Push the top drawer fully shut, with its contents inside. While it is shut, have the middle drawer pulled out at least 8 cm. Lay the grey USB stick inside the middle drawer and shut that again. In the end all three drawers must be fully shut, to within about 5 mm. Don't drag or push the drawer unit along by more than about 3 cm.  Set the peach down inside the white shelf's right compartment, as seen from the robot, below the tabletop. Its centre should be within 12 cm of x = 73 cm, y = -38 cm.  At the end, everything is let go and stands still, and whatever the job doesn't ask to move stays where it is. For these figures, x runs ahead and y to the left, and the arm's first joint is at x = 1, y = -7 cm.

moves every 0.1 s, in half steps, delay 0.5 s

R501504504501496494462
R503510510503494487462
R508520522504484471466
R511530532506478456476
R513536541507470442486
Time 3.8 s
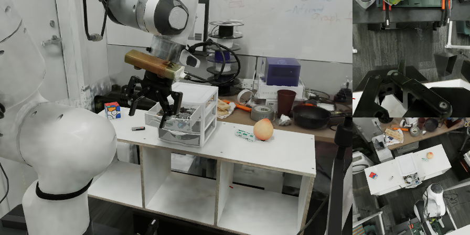C524 R481591441471594483410479539088e446481356

R511538545508466434500
R513538547511464429500
R514538545513464427500
R514536545514462429500
R516534544512462430500
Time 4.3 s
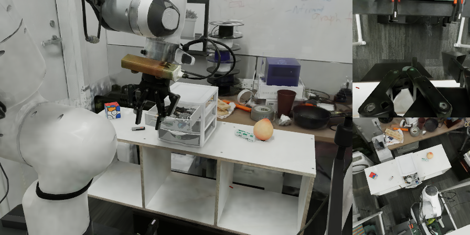C524 R483594444485597482405491531052e445481357

R519536544512462430500
R520538546512464430500
R517540548512464433500
R514542551511462434500
R510544556512462436500
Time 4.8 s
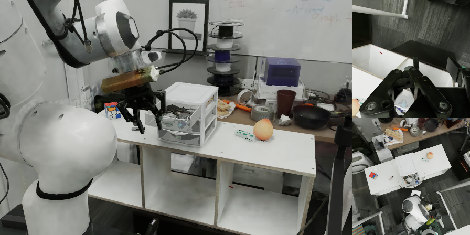C524 R485602453533594490406534507050e440481359

R512544558511464434500
R511544564512464436500
R507546572512464436500
R504550574513466443500
R499556571510470450500
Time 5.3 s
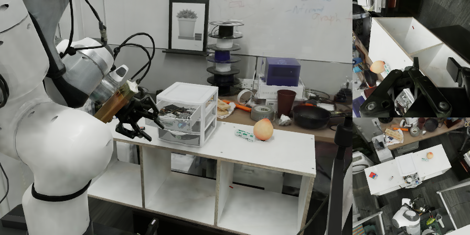C524 R489607461573567509434574489050e438481371

R494554559508478462500
R494546546505484472500
R498532533504492483500
R499514524505496491500
R501502517505498496500
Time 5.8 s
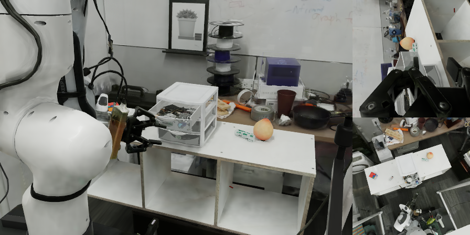C524 R492612469590528533477596482050e449485396

R501494514
R503490513
R502490512
R502492509
R502494506
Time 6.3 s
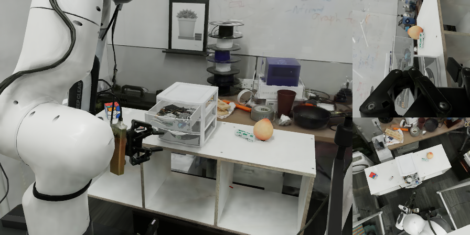C524 R492619474590515541492598482050e459496417

hold
hold
hold
hold
R504500507
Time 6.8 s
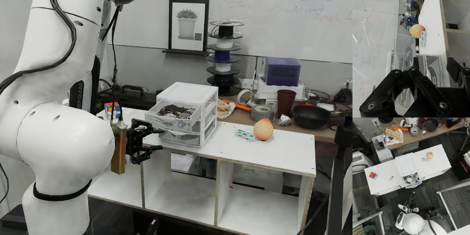C524 R492618476590513542493598483050e459497417

R507500518
R511500529
R516502538
R517504543
R516510544
R518514553493502501500
R520516562493502504500
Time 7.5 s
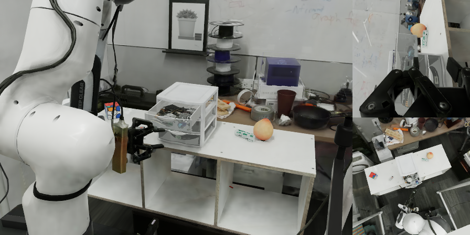C524 R493617477590512542494599485050e459497417

R526514575493502504500
R529514585491500505500
R531514591490500503500
R531514591490500503500
R527514579491500502500
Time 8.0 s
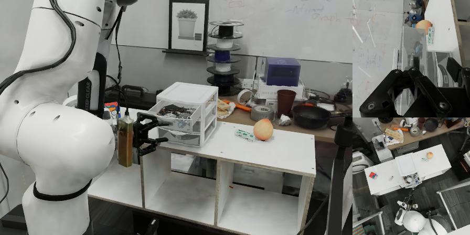C524 R496616485590510542495599488050e461498419

R522516567493500504500
R516516554493500504500
R515518547491500505500
R513518541491500505500
R512518539491500505500
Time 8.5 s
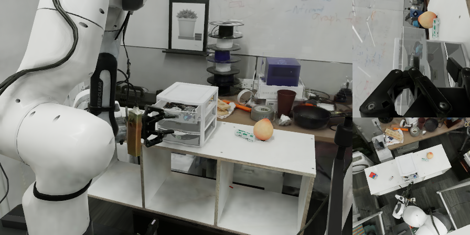C524 R501615498590510542495599487050e463500421

R509518529491500505500
R507520521491500505500
R504520515491500505500
R503520510491498505500
R503518510491498505500
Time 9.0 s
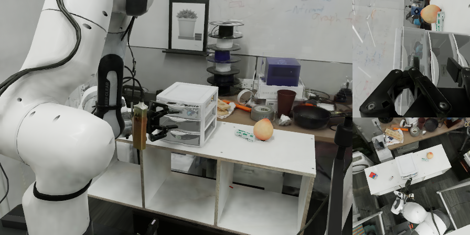C524 R504614506590510542495599488050e464503423

R502518509493498504500
R502514509494500502500
R502512506
R501508504
R500504503
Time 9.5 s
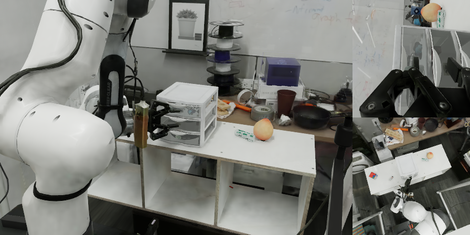C524 R504615508590511542495599487050e465504424

hold
hold
hold
hold
hold
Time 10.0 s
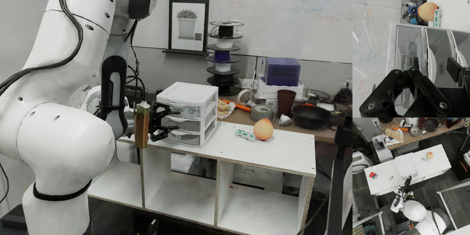C524 R505617509590512541494599484050e466504425

hold
R497498500500500500460
R497496497500500500460
R497498497500500500460
R499498496500500500464
R499498493500500500474
R501500492500500500484
R500498490500500500490
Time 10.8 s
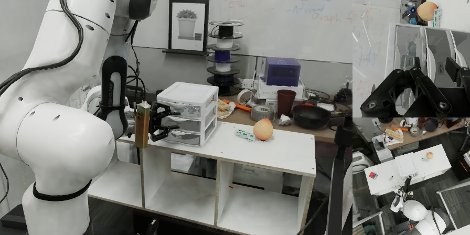C524 R505617509590513541493598484036e466505425

R500498490500500500490
R495498478500500500490
R490498466
R479498440
R470498416
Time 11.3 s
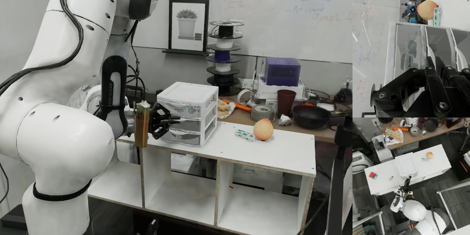C524 R504617510590513542493598484010e466504425

R459498391
R455498376
R452498373
R454498375
R463500396
R468500415
R480500441
R487500459
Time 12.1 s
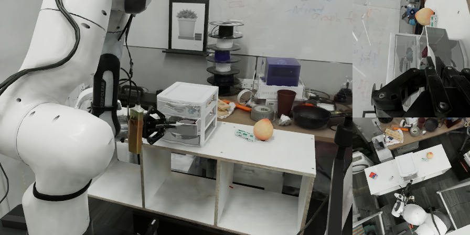C524 R500617498590513542493598484010e463501422

R491500471
R494500474
R495500475
R495500478
R497500484
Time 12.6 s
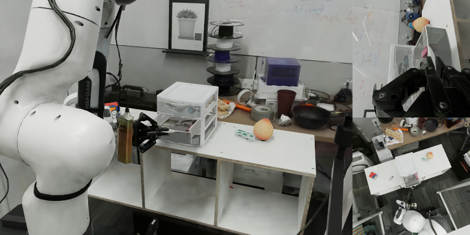C524 R494617486590513542493598483010e459497418

R501500492
R503500497
R504500502
R504500502
R504500502
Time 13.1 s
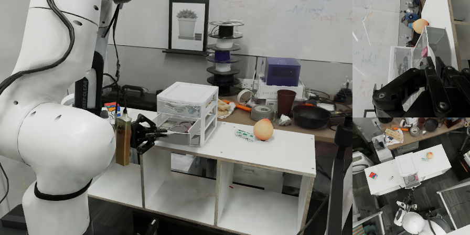C524 R493617483590513542493598483010e458496417

R504500502
R504500502
R504500502
R504500502
R504500502
R504500502
R504500502500502500530
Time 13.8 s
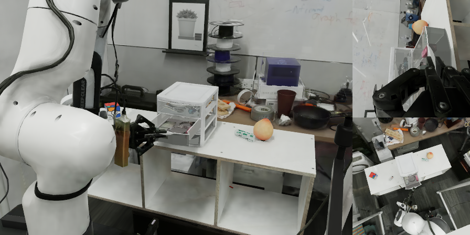C524 R493617482590513542493598484010e458496417

R504500502500502500530
R504500502499500498528
R495500507500498500518
R477498498500496500509
R463498487
R441496476502500506500
R422492466506502511500
R416482486516508526500
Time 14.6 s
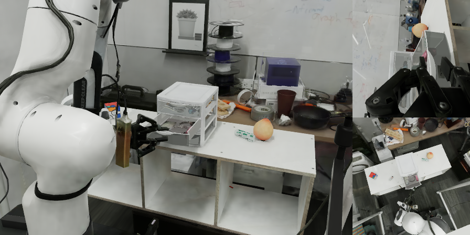C524 R495617481591513540493598484040e457496417

R418472508523512538500
R417460538533520556500
R412450557540528568500
R404442572549536581500
R397440577553540589500
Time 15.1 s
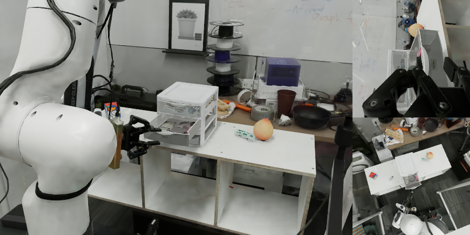C524 R487618478591517538488598486041e455495416

R408448584550542586500
R424458584546544581500
R457480595537556573500
R484502609526564569500
R507522631517576571500
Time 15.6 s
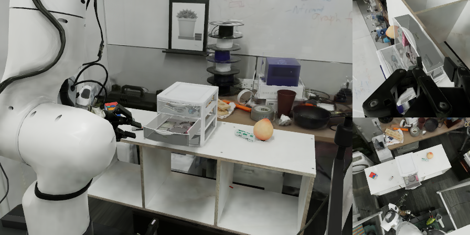C524 R469615486583547529448585513041e450488405

R518544651511584579500
R522558661508586582500
R520566665506586583500
R515574651504578574500
R508578636501570567500
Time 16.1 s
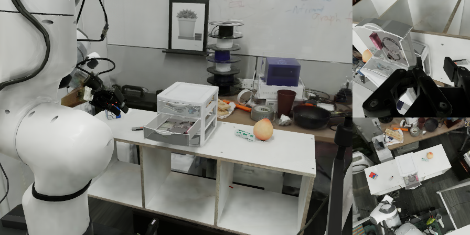C524 R457606506557579520428537559041e452487401

R502594602496558552500
R496604576492546540500
R491596546490532526500
R489580527488522517500
R487550513492512509500
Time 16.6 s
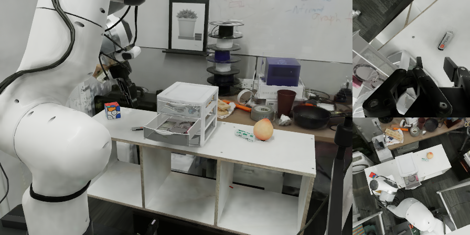C524 R463612530522597507457504590041e465499418

R487526506493506504500
R489510499493502501500
R491504495494500499500
R492504491493498498500
R495508488493498498500
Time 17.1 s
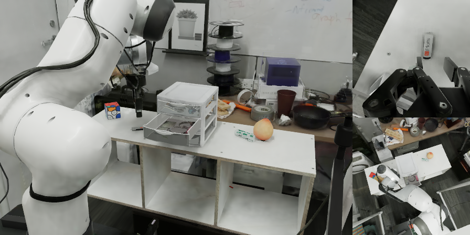C524 R464627542501600503482497598041e475514430

R495508488493498498500
R496506493
R499504496
hold
hold
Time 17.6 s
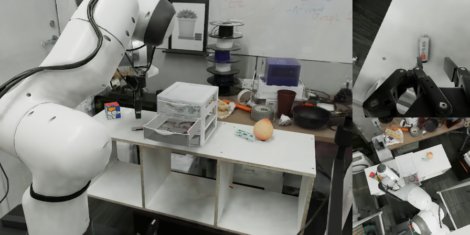C524 R463629544499600503483497599041e475517432

hold
hold
hold
R500516500
R500534500
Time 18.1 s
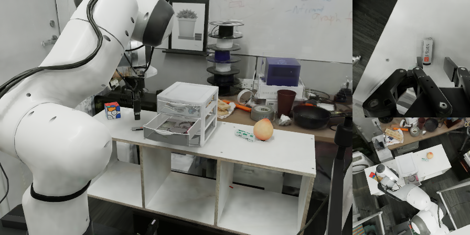C524 R463630543500600500483500599041e474518433

R500552500
R498562501
R498554507
R499542511
R501530514507500499500
R503524516506500498500
R504516515506500498500
R501510514506498498500
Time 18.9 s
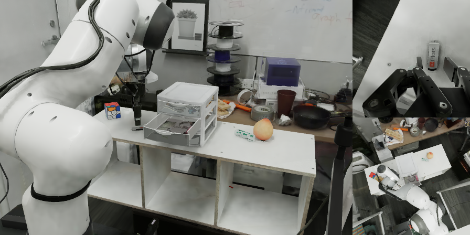C524 R463636541500600497483503599041e474520434

R501506514506498498500
R501502514507498496500
R502502512507498496460
R503502510507498496460
R504504507506498498463
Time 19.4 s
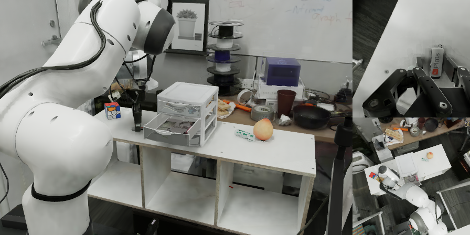C524 R463642541499600497484503599041e474523436

R503504503503500497474
R502504499502500499484
R500504497500500500484
R499504496500500500484
R499504496
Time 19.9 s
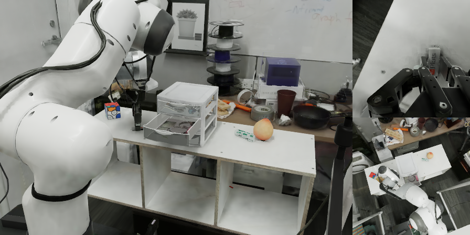C524 R463642542499600499483501599022e474523436

R499504496
R499504496
R499504496
R499504496
R499504496
R499504496
R499504496
R499486496
R499468493
R500430487
R500392482500496500490
R506368451502484499490
R510360414500470497490
R517362369499454496490
R521368337499444493490
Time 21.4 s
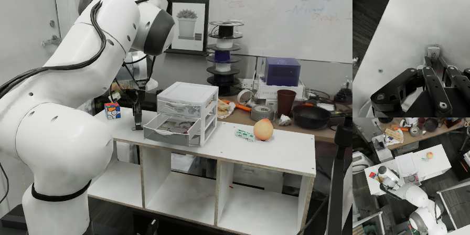C524 R463641543500600500482500598016e474521434

R535378323502436493490
R547386316502432490490
R583410325503432487490
R613430339504434483490
R632454368504440483490
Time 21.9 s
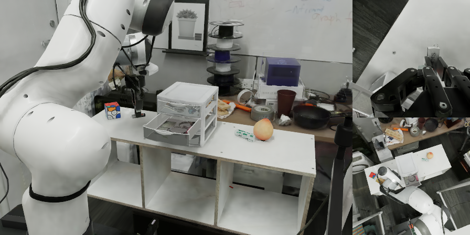C524 R465624536502600504469497595016e473509425

R637470389504444486490
R610496420504454489490
R585516443502462493490
R544542466502474496490
R514558483502482499490
